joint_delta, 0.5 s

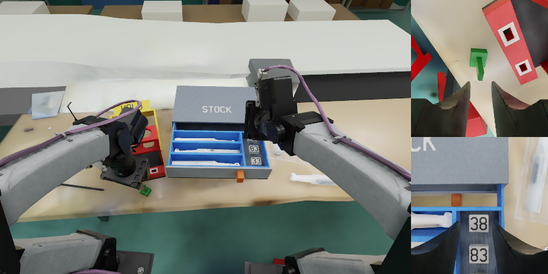R joints 19 77 56 -19 10 12, 359 -129 156, 76 8 -65, 7 -100 -4, 39. L joints -11 72 45 -57 -10 -90, 207 185 67, 14 14 -98, 98 -18 11, 26. Camera -69 -6 628, 64 3 -77, 7 -100 2

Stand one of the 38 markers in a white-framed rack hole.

R500500500500500500501 L500503499502492499501
